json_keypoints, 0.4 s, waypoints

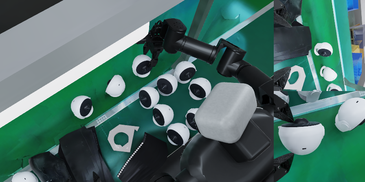R 573 -136 98, 5 32 -95, 94 -34 -6, 75. L 264 442 228, 76 -31 -58, -37 -93 1, 92. Camera 109 274 1256, 28 -21 -94, -59 -80 0
{"right": {"points": [566.4, -174.6, 211.6, 528.1, -120.2, 101.0, 617.3, -152.5, 95.1]}, "left": {"points": [173.1, 478.7, 296.8, 242.9, 389.5, 228.2, 284.7, 493.8, 227.0]}}

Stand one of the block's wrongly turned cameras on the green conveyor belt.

{"right": {"points": [566.1, -174.0, 195.8, 520.0, -116.0, 85.9, 625.4, -154.4, 78.9]}}
